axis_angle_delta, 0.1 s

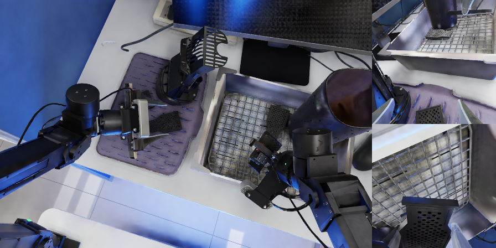R 344 -135 109, 35 32 -88, 22 89 41, 51. L 351 121 113, 42 -85 -33, -90 -35 -26, 67. Camera 165 -1 771, 28 9 -96, 29 -96 -1

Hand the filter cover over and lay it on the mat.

right position: -0.2 2.9 1.8; rotation: 0.96 0.15 -0.22 9.1; gripper: 3.6
left position: -0.4 -0.6 2.5; rotation: -0.35 -0.82 -0.45 9.1; gripper: 6.8
